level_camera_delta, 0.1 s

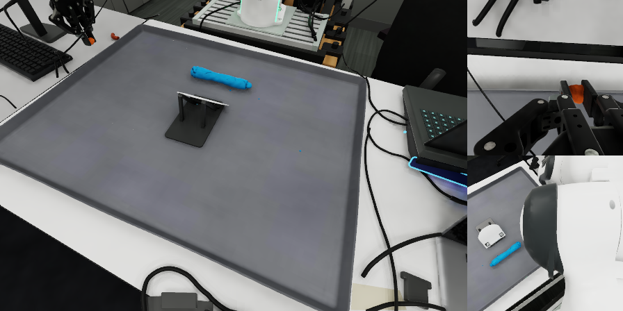R -423 361 658, 6 100 -4, 38 2 93, 19. Camera 418, 1 83 56, 100 -2 0

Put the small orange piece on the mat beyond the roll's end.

R502495507503502500481
